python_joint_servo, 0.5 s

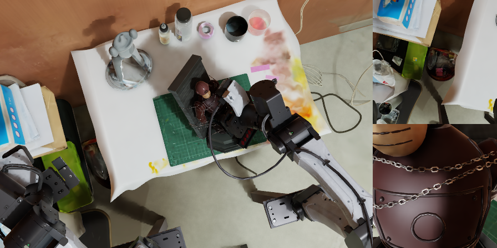R joints 18 74 52 -25 -25 -8, 313 -58 180, 46 59 -66, 64 -74 -21, 56. L joints 33 80 103 -85 7 13, 254 369 321, 45 14 -88, 31 -95 1, 98. Camera 162 79 1157, 14 -5 -99, -28 -96 1
right.servo_j([0.306, 1.285, 0.912, -0.444, -0.434, -0.144])
right.gripper.move(0.056)
left.servo_j([0.569, 1.404, 1.793, -1.490, 0.126, 0.229])
left.gripper.move(0.098)

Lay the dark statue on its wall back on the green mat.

right.servo_j([0.412, 1.394, 1.255, -0.877, -0.216, 0.063])
right.gripper.move(0.015)
